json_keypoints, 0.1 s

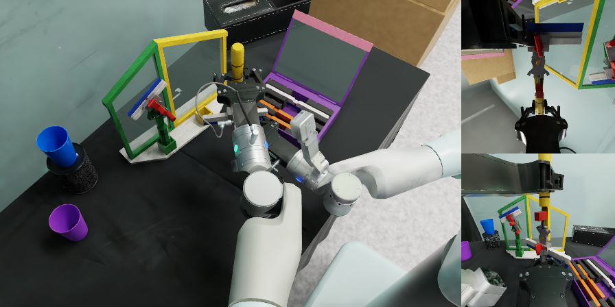R 505 10 139, 100 -6 1, -6 -100 -1, 0. L 531 7 287, 73 -68 9, 68 73 0, 22. Camera 213 419 840, 33 -40 -86, -78 -63 0
{"right": {"points": [385.6, 16.5, 137.6, 506.0, 19.8, 139.3, 504.9, -0.2, 139.1]}, "left": {"points": [443.4, 88.3, 276.0, 545.3, 22.3, 286.6, 516.8, -8.4, 286.5]}}

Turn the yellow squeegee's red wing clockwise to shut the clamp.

{"right": {"points": [390.7, 21.4, 137.3, 511.0, 25.2, 139.4, 510.0, 5.2, 139.1]}, "left": {"points": [443.4, 88.1, 277.3, 537.8, 14.2, 287.9, 524.3, -0.5, 287.8]}}
